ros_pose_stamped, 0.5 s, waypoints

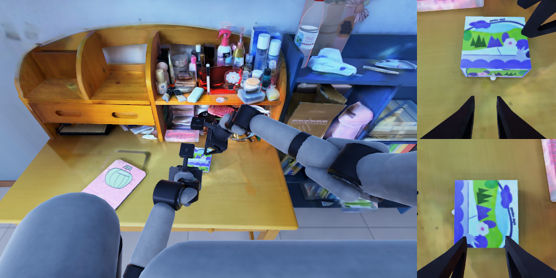R 571 64 87, 6 49 -87, 99 -12 0, 39. L 484 123 62, 74 -10 -67, -13 -99 0, 23. Base. Camera 63 62 655, 70 0 -71, 0 -100 0
right_pose: {position: {x: 0.5712, y: 0.0641, z: 0.0871}, orientation: {x: -0.725, y: -0.640, z: -0.191, w: 0.169}}
right_gripper: {position: 0.0390}
left_pose: {position: {x: 0.4835, y: 0.1229, z: 0.0617}, orientation: {x: 0.911, y: -0.060, z: 0.408, w: 0.028}}
left_gripper: {position: 0.0229}
base: {forward: 0.0000, left: 0.0000, turn_left: 0.000}

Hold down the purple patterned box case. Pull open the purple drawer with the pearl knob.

right_pose: {position: {x: 0.5711, y: 0.0763, z: 0.0724}, orientation: {x: -0.725, y: -0.640, z: -0.190, w: 0.171}}
right_gripper: {position: 0.0392}
left_pose: {position: {x: 0.4900, y: 0.1085, z: 0.0377}, orientation: {x: 0.905, y: -0.057, z: 0.419, w: 0.034}}
left_gripper: {position: 0.0237}
base: {forward: -0.0001, left: 0.0000, turn_left: 0.000}
